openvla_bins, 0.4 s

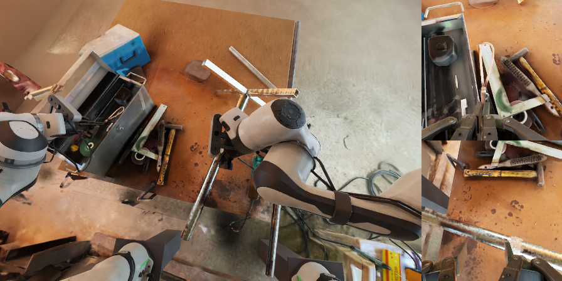R 31 48 659, -34 27 90, 9 -94 32, 54. L -452 -62 737, 36 -10 93, 76 61 -23, 6. Camera 934, -3 -33 -94

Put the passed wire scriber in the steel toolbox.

128 128 128 128 128 128 155 94 122 150 126 115 97 0
